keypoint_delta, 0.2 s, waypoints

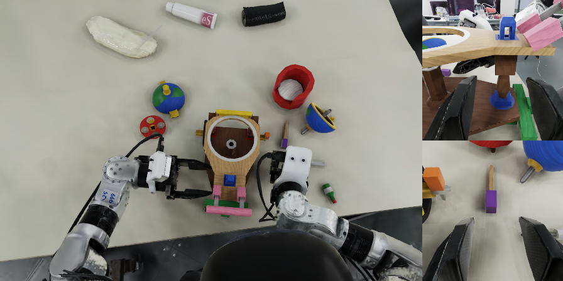R 171 660 225, 15 51 85, 99 -1 -17, 40. L -7 580 149, 100 -2 -7, -7 0 -100, 44. Camera 686, 0 93 37, 100 0 0

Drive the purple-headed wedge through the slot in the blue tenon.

R499503506504498500495499502 L507500499500500496500500505
